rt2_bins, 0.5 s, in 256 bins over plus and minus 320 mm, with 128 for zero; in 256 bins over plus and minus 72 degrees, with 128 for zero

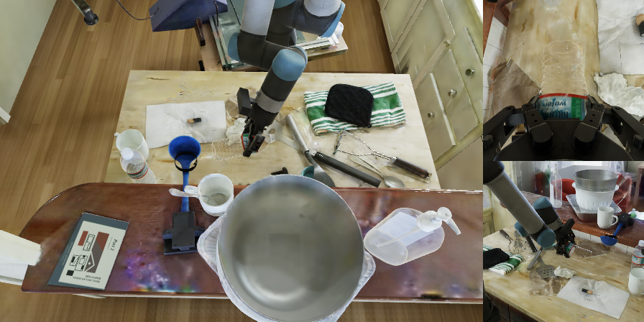R 506 -115 89, 32 -37 -87, -95 -10 -30, 67. Camera 989 -115 935, -45 -1 -89, -2 100 0

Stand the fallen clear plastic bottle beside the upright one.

0 110 120 142 147 116 106 172
